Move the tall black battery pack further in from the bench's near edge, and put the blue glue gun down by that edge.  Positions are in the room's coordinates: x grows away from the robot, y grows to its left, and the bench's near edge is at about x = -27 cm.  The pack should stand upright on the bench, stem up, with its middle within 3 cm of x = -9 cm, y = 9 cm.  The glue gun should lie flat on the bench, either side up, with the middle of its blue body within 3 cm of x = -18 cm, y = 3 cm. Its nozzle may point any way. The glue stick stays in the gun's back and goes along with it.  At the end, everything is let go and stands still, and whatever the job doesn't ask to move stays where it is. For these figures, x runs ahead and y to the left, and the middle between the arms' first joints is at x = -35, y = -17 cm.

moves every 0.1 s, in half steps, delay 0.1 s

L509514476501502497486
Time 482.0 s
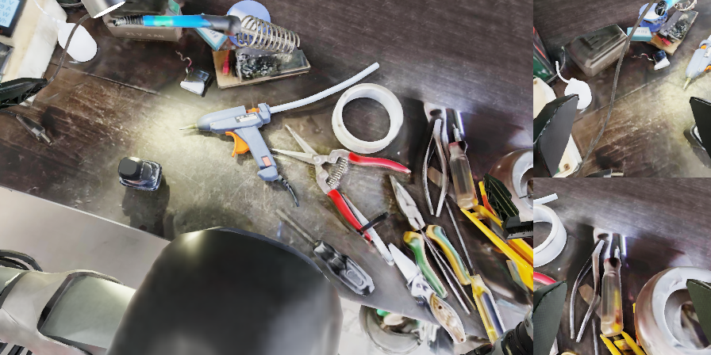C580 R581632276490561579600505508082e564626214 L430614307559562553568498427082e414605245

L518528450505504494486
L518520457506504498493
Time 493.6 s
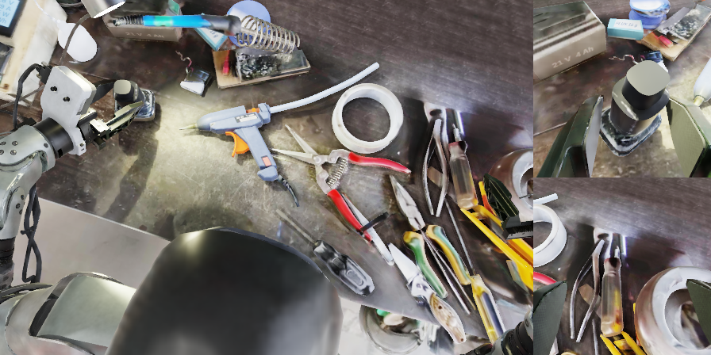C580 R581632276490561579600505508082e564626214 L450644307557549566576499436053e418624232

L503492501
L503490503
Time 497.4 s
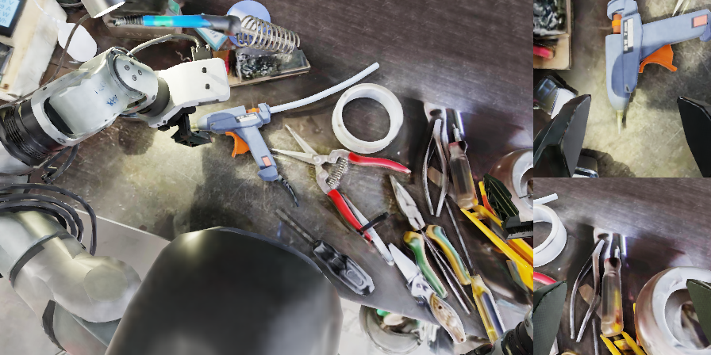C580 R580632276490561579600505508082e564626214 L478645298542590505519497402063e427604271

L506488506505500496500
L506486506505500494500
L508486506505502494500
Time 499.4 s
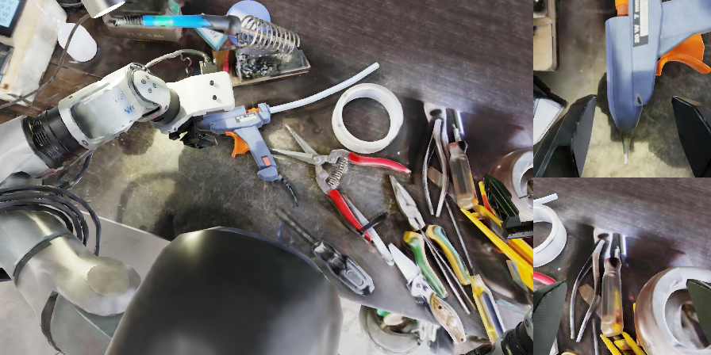C580 R580632276490561579600505508082e564626214 L479659299543590505519496402055e428610270

L512504511505500496500
L512504511505500496500
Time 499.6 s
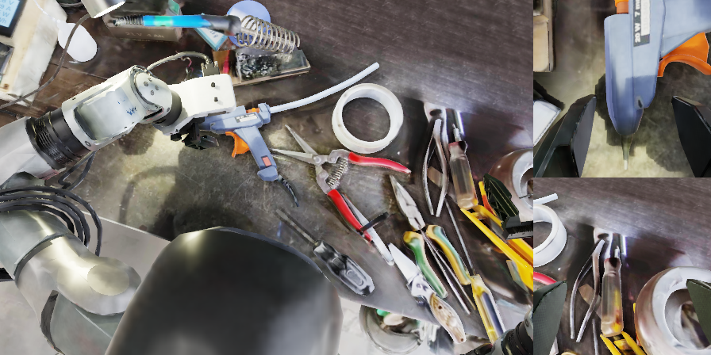C580 R580632276490561579600505508082e564626214 L479660299543590505519497402055e428611270

L509500510505502496500
L509494508505502496500
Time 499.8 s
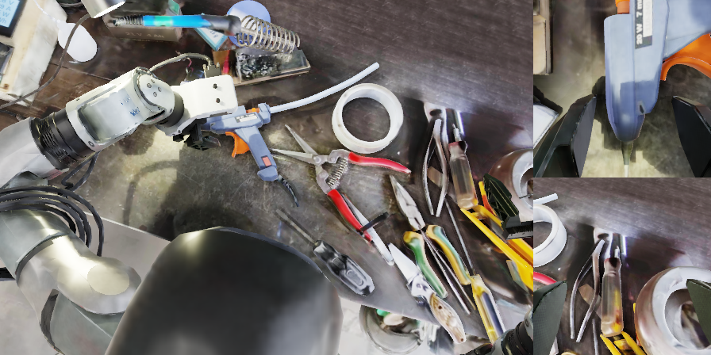C580 R580632276490561579600505508082e564626214 L479661300542590505519497402055e429612270

L509490510505502496500
L509490508
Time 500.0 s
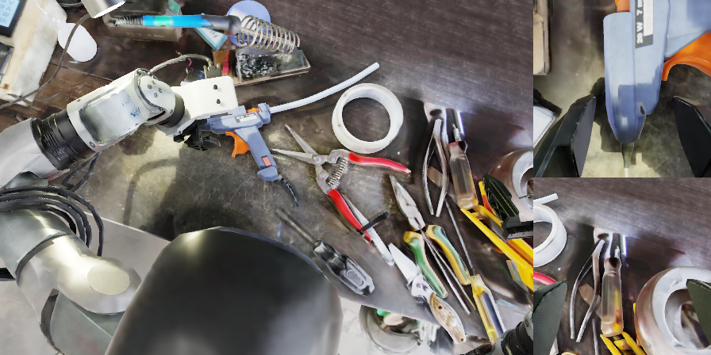C580 R580632276490561579600505508082e564626214 L479662300542590505519497402055e429612270

L509488508
L509488508
L509488508
L509488508
L509488508
L509488508
L509488508
L509488508
L509488508
L509488508
L506490506
L506490506
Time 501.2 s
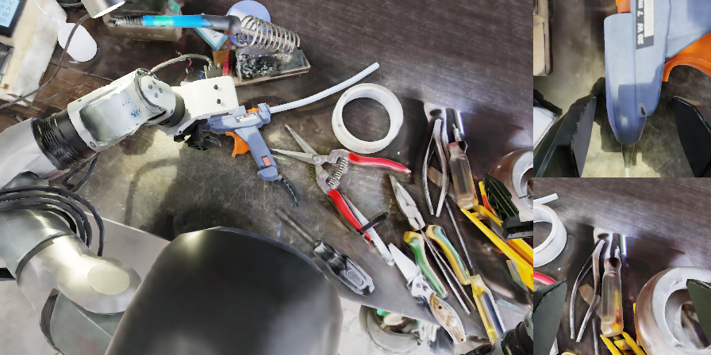C580 R580632276490561579600505508082e564626214 L480662300543590506519497402055e429612270

L506492506
L504492505
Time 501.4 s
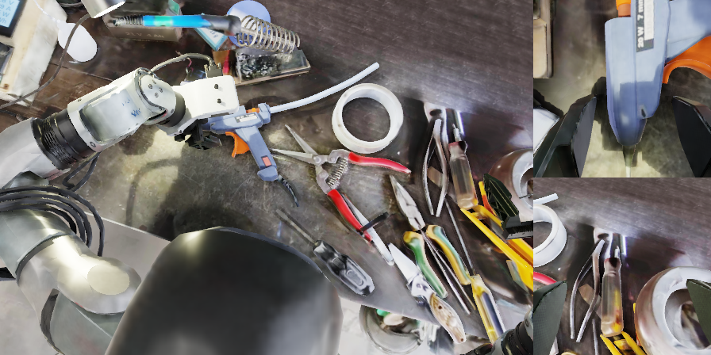C580 R580632276490561579600505508082e564626214 L480661300543590506519498402055e429612270

L504492505
L504492505501500497460
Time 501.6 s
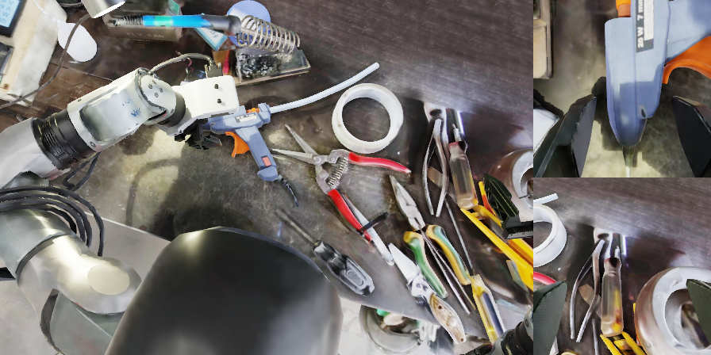C580 R580632276490561579600505508082e564626214 L480661300543590506519498402055e429612270

L504492505501500497460
L504492507501500497460
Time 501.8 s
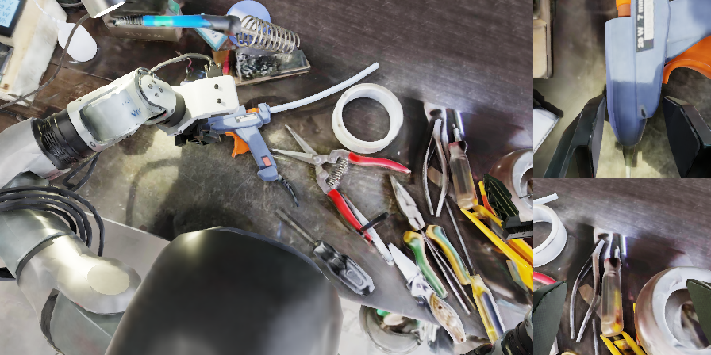C580 R580632276490561579600505508082e564626214 L480661300543590506519498402036e429612270

L506492505501500497469
L506492505503500497469
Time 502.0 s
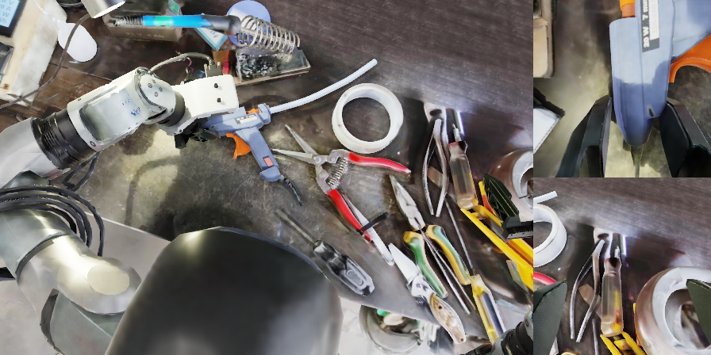C580 R580632276490561579600505508082e564626214 L480661300543590506519497402032e429612270

L506492505503502497469
L505466503
L505440503
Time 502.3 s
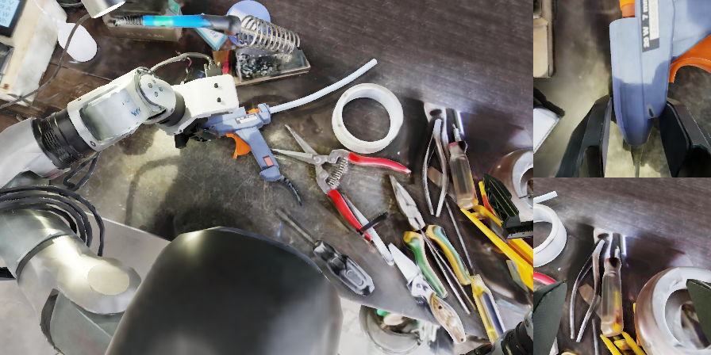C580 R580632276490561579600505508082e564626214 L480661300543590506519497402032e429612271

L503422495
L501420483
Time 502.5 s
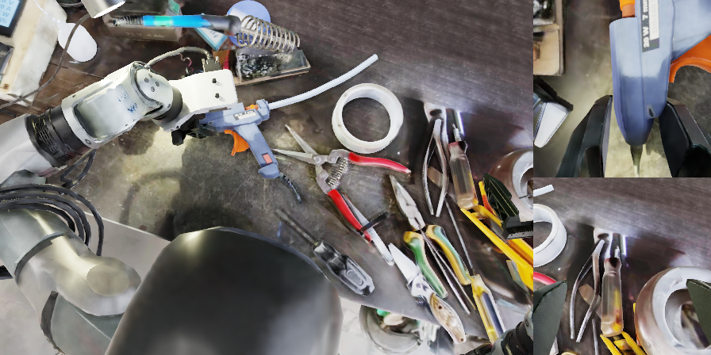C580 R580632276490561579600505508082e564626214 L479656301542590507519499402032e428610271

L501448483
L506470492
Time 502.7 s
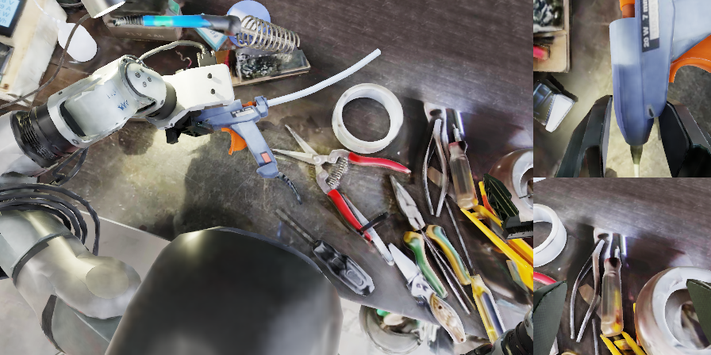C580 R580632276490561579600505508082e564626214 L479651299542590507519498402032e428607271

L506486500
L506486505
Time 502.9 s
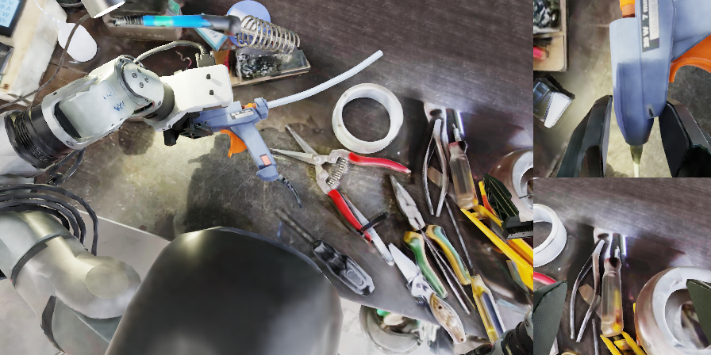C580 R580632276490561579600505508082e564626214 L479650298542590506519498402032e428607271

L506486505
L506488505
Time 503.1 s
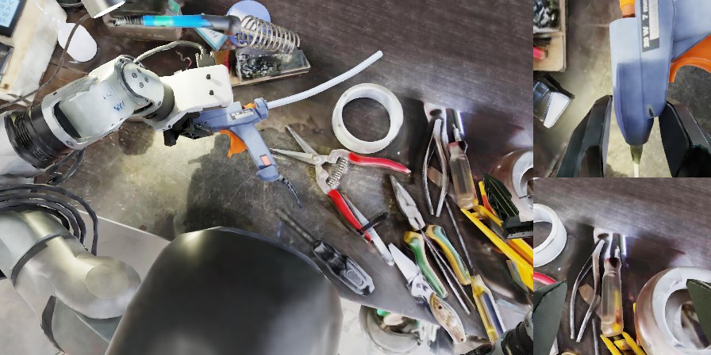C580 R580632276490561579600505508082e564626214 L479650298542590506519498402032e428607271

L506488505
L506488505
L506488505
L506488505
L506488505
L506488505
L506488505
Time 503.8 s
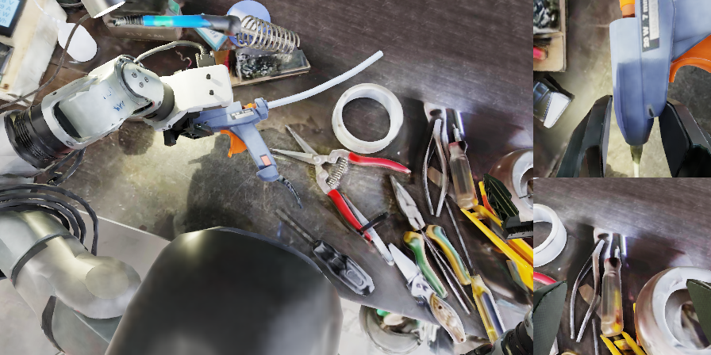C580 R580632276490561579600505508082e564626214 L479649298543590506519498402032e428606271

L506490505
L503492503
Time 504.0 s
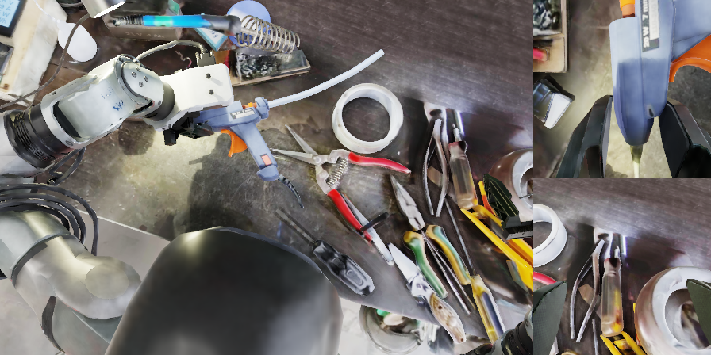C580 R580632276490561579600505508082e564626214 L479649298543590506519498402032e428606271

L503492503
L503492503
L503492503
L503494503
L503494503
L503492503
L503494503
L503494503
L503494503
L503492503
L497494484501494497490
L489496466501488497490
L482498451502484499490
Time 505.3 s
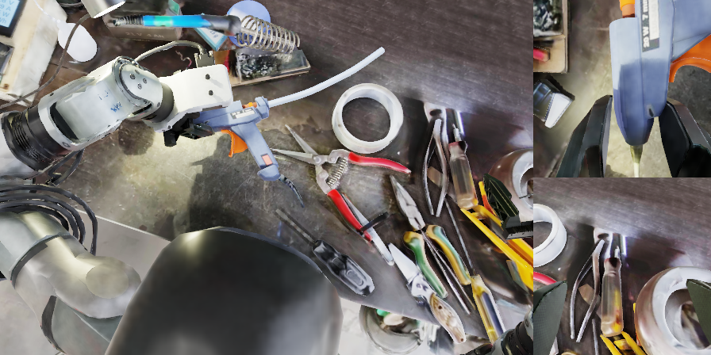C580 R580632276490561579600505508082e564626214 L479649297543590507521498402032e427607270

L485492454503486497490
L485490459503488497490e469468462
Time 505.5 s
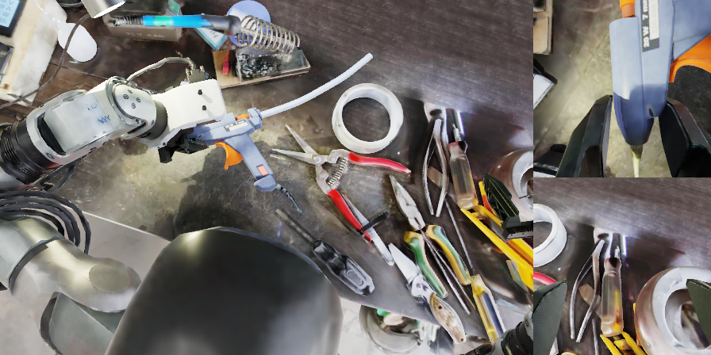C580 R580632276490561579600505508082e564626214 L476650292542590509526497404032e424607267

L482490464503488497490e469450455
L486492469503490495490
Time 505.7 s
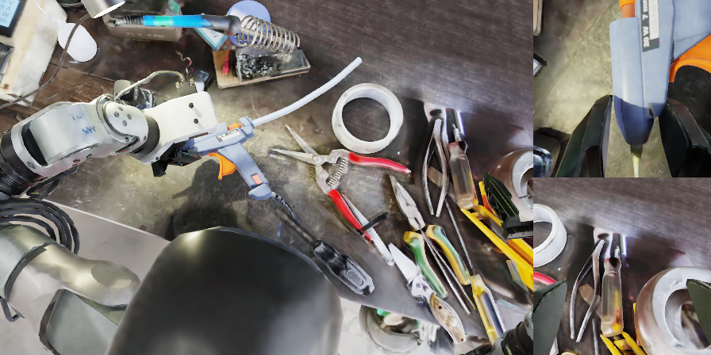C580 R580632276490561579600505508082e564626214 L473650288540591512531499405032e421605263

L495492472501494491490
L489486487508496491490
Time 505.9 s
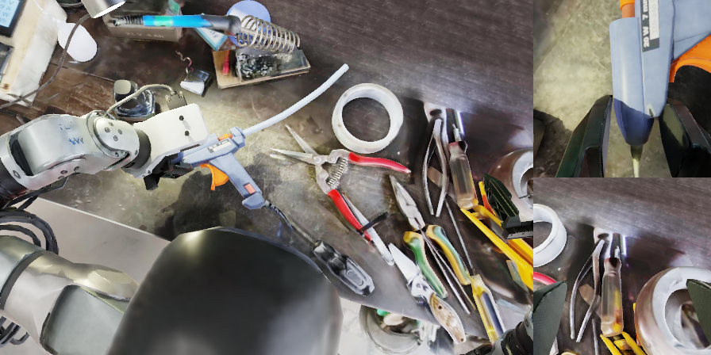C580 R580632276490561579600505508082e564626214 L471651284539591511534496406032e419602259

L485486492508496493490
L472492496508498498490
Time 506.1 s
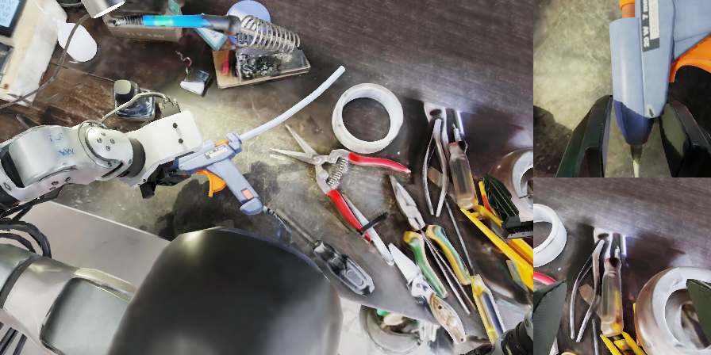C580 R580632276490561579600505508082e564626214 L470651282542590512536495407032e417603256

L464496499507498502490
L460500500e485508454
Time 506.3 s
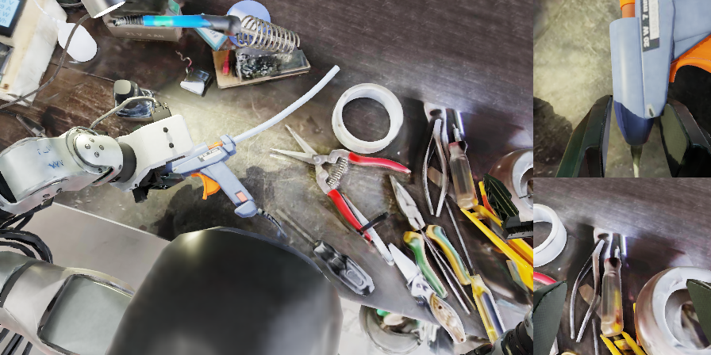C580 R580632276490561579600505508082e564626214 L467650281543590513536496407032e416607252

L459500505504500501490e485494454
L460500513506504500490
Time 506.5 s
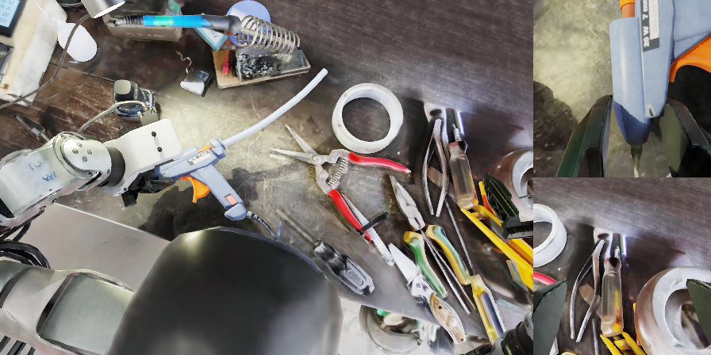C580 R580632276490561579600505508082e564626214 L463651280541590512537495407032e415608248

L462498518510508497490
L449502518508510499490
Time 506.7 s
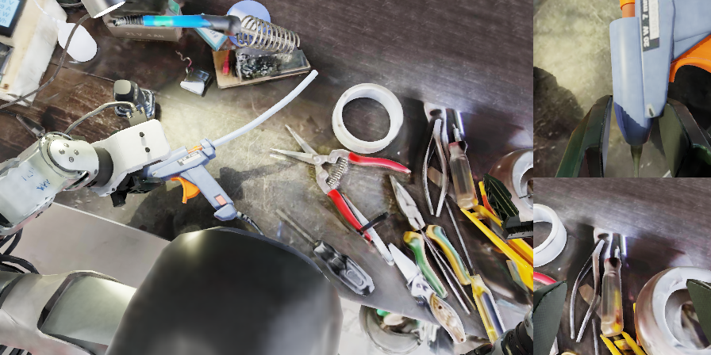C580 R580632276490561579600505508082e564626214 L460652280542590512536496407032e414607244

L441504519506510500490
L443512520506510500490
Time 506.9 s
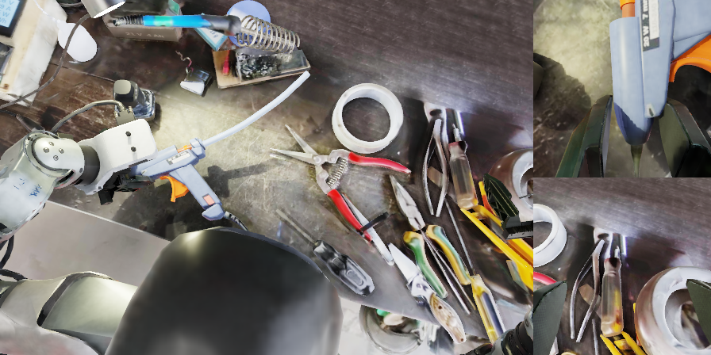C580 R580632276490561579600505508082e564626214 L455652281543590512534497406032e413607240

L453518517504510501490
L464522507500510500490
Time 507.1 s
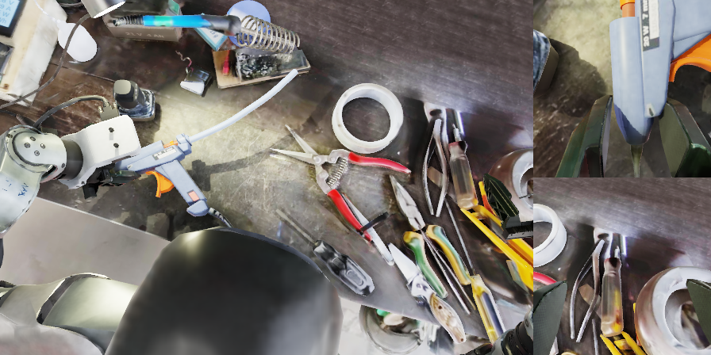C580 R580632276490561579600505508082e564626214 L450653283543589514532499405032e412606237

L477528499496508501490
L484528497496506501490
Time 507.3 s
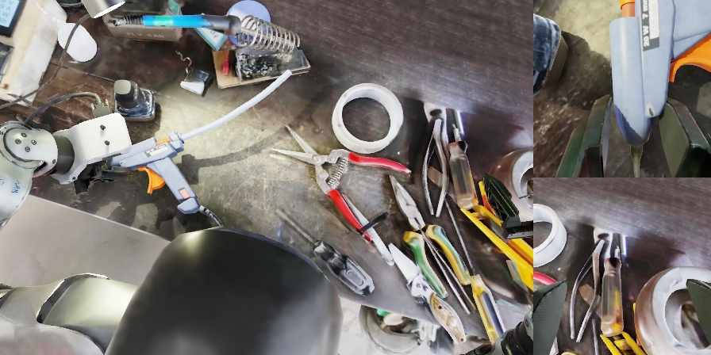C580 R580632276490561579600505508082e564626214 L448654285544589513529500404032e412606237

L489528493
L494524494498504501490
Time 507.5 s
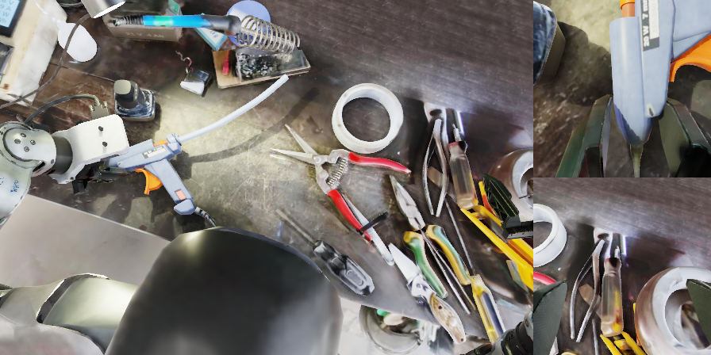C580 R580632276490561579600505508082e564626214 L446657285544589512528499404032e412607237

L494522495
L494520495498504501490
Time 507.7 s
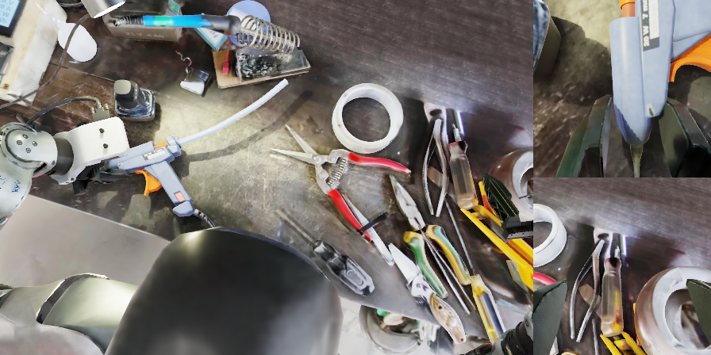C580 R580632276490561579600505508082e564626214 L446658284544589511527499404032e412607237

L494520495
L494518495
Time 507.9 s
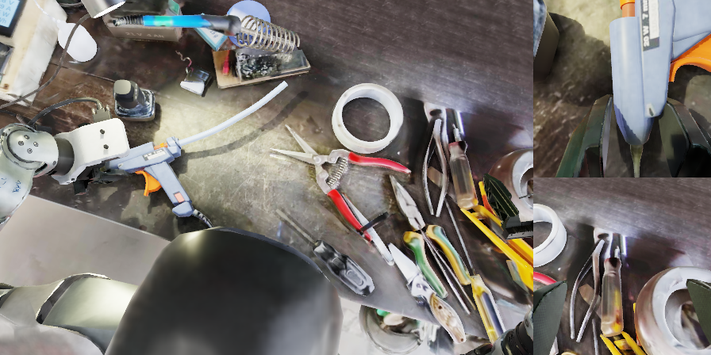C580 R580632276490561579600505508082e564626214 L446660285544589511526499403032e413607237

L496512495
L498506494
